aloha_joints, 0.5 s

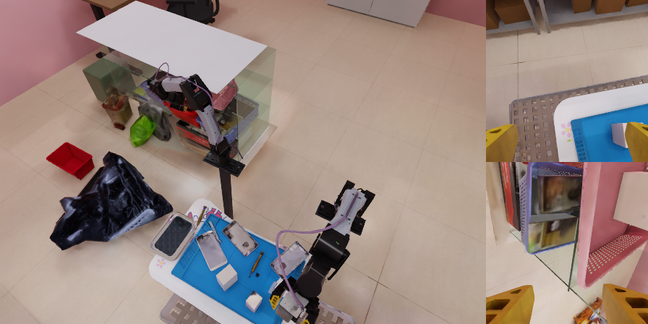R joints -100 111 86 -63 42 -15, -175 -655 121, -67 8 -74, -74 -9 66, 49. L joints -5 118 129 -56 2 4, 539 255 282, 70 -10 -71, -16 -99 -2, 75. Camera 719 213 1182, -52 -30 -80, -49 87 0
[-0.096, 2.062, 2.247, -0.978, 0.029, 0.066, 0.80, -1.751, 1.932, 1.509, -1.097, 0.734, -0.261, 0.52]

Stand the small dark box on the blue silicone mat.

done
